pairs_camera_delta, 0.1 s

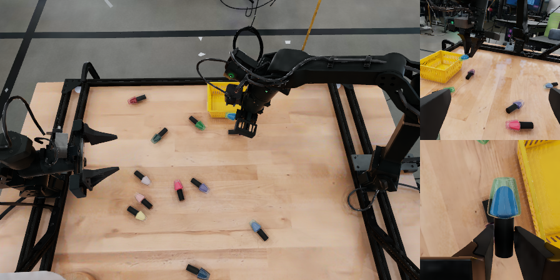R 92 -67 752, -26 35 90, 25 -87 41, 15. L -228 30 606, 97 -14 20, 22 84 -50, 80. Camera 742, 0 -42 -91

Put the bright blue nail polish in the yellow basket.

R: position x=-20 y=-55 z=+23 rotation rx=+0.0 ry=+3.6 rz=+7.7 grip=-15 | L: position x=+0 y=+0 z=+0 rotation rx=+0.0 ry=-0.1 rz=-0.1
